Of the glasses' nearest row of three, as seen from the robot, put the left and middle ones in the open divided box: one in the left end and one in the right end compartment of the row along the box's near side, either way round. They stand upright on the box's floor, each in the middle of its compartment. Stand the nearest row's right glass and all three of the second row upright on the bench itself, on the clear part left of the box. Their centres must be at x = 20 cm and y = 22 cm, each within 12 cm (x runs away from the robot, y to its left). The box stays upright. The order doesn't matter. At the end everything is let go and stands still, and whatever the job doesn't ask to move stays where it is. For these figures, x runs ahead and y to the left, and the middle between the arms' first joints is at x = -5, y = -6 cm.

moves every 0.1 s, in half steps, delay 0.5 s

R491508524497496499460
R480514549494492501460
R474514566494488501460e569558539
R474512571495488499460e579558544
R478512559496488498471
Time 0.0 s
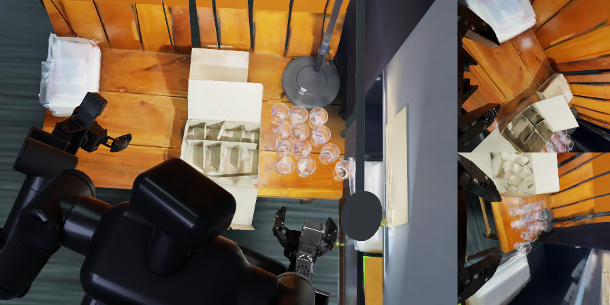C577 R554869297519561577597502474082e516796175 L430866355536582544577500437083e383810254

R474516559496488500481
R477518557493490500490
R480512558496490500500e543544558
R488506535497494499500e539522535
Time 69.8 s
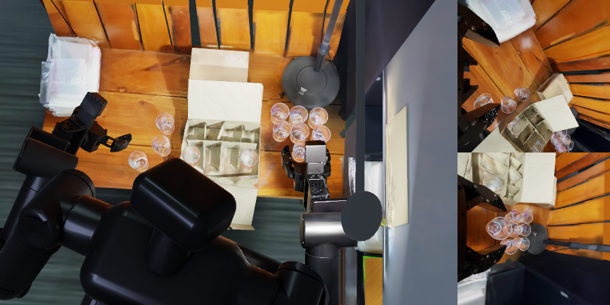C577 R550869337497571570600501504048e551822214 L430866355536582544577500437083e383810254

R442494499502486499490
R421496495503482501490
R451496499503490501490
R451496499501490502490
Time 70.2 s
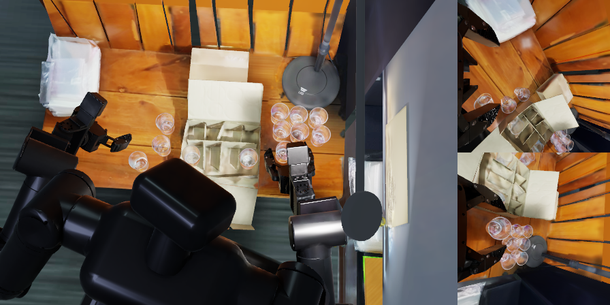C577 R538869336490571569599501514048e552822214 L430866355536582544577500437083e383810254

R439494498502486499490
R422494497502482499490
R451496499500490500490
R451496499500490500490
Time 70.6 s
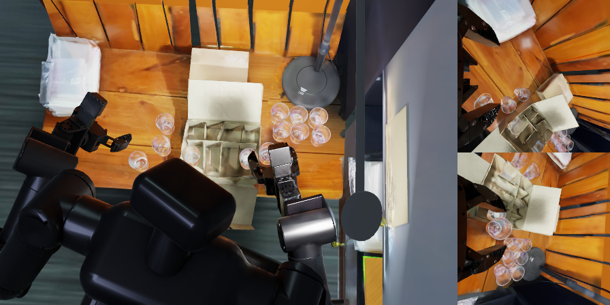C577 R527869335484571568598501522048e552822215 L430866355536582544577500437083e383810254

R437494499503486501490
R420494498501482502490
R451496499500490500490
R451496499503490501490
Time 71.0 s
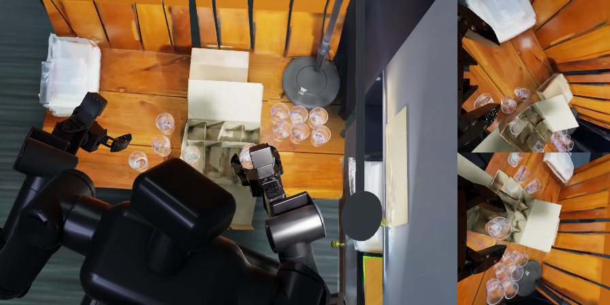C577 R516869334478571567595501530048e552823217 L430866355536582544577500437083e383810254

R441498497502488499490
R423500494500484500490
R451498499501490502490
R452498498500490500490
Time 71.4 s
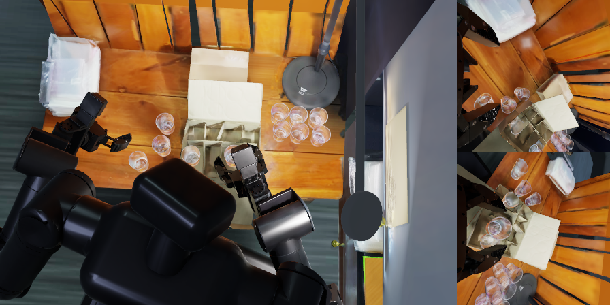C577 R504869333472571565592501539048e551824221 L430866355536582544577500437083e383810254

R439498498500486500490e498506533
R419496496501482502490e495506540
R453500499502490499490
R452498498500490500490
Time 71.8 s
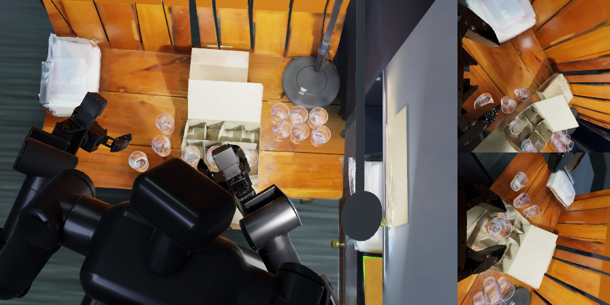C577 R492868332467571562589500546048e549825225 L430866355536582544577500437083e383810254

R441500497500486500490
R422496497501484502490
R452500498500490500490
R451506496500486500490
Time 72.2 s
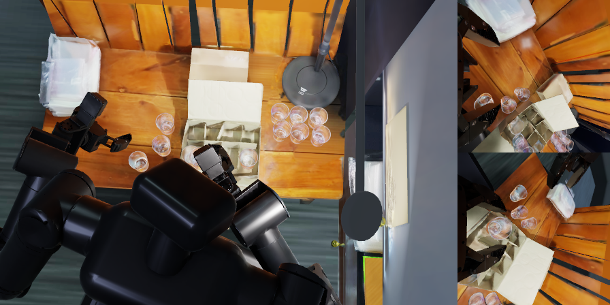C577 R479868331461571559584501555048e547827231 L430866355536582544577500437083e383810254

R441514497502480499490
R437510495501480502490e506496547
R454532497500490500490e503498529
R467554503
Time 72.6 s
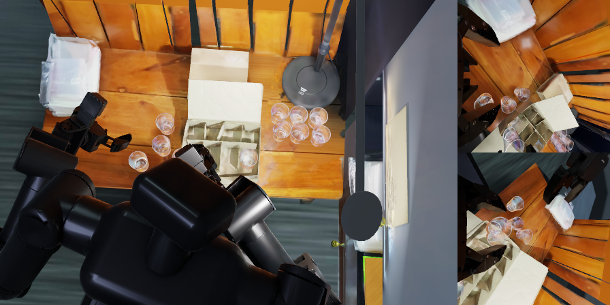C577 R469868331456571556579501561048e545827236 L430866355536582544577500437083e383810254

R465566495
R478566494
R491570496
R501554497
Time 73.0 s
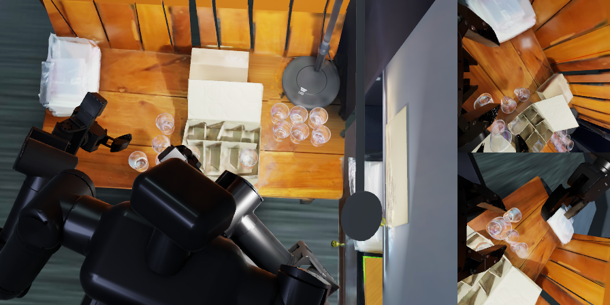C577 R458871330450571550572501570048e544827242 L430866355536582544577500437083e383810254

R501536495
R499514498500498500514
R499506498500498500512
R498500501501500502510
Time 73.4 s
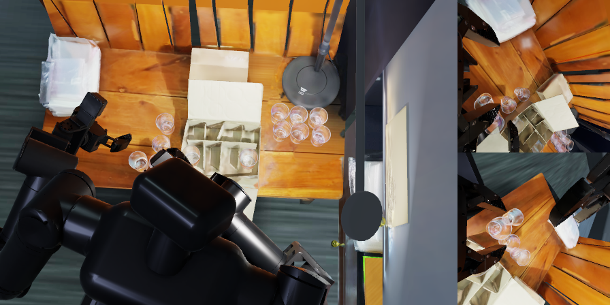C577 R453883330450570551572500570048e543828243 L430866355536582544577500437083e383810254

hold
hold
hold
hold
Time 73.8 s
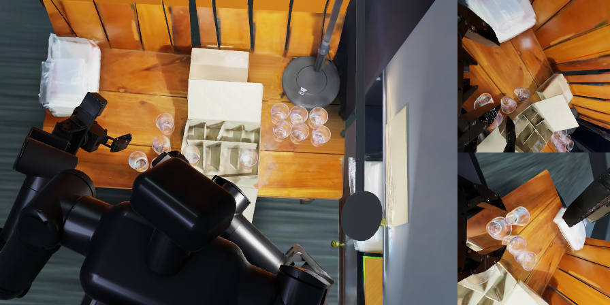C577 R453889330450571550571500570054e543828243 L430866355536582544577500437083e383810254

hold
R502472499
R502444499
R512410509
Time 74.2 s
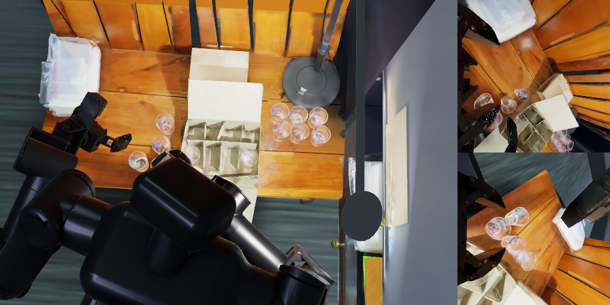C577 R453889330450570550571501570058e543828243 L430866355536582544577500437083e383810254

R528396516
R548392528e529490530
R560398528e535488533
R544438523
R512474514
hold
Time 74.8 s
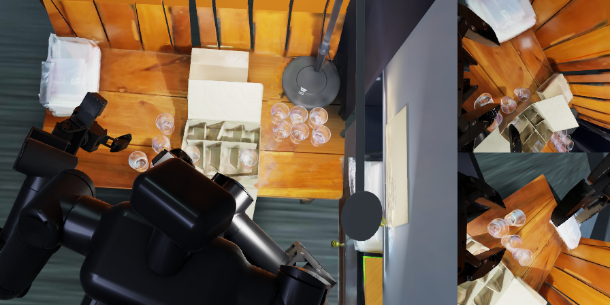C577 R455878329450571549571501570058e544827244 L430866355536582544577500437083e383810254

hold
hold
hold
hold
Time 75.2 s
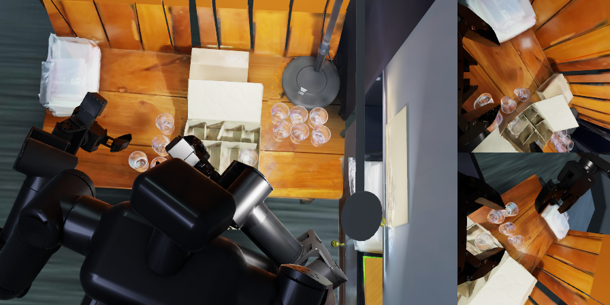C577 R464863333450570551572500570058e549826248 L430866355536582544577500437083e383810254

hold
hold
hold
hold
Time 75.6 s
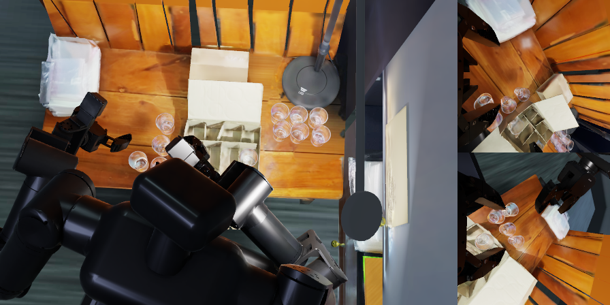C577 R464863333450571550571500570058e549826248 L430866355536582544577500437083e383810254

hold
hold
hold
hold
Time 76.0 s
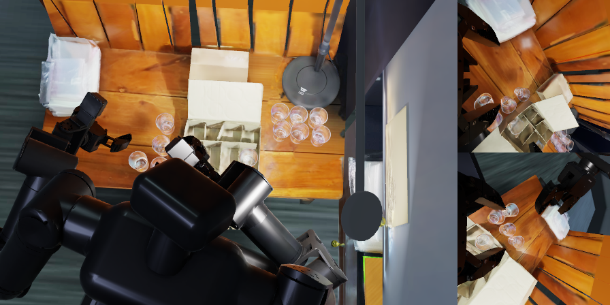C577 R464863333450571550571501570058e549826248 L430866355536582544577500437083e383810254

done
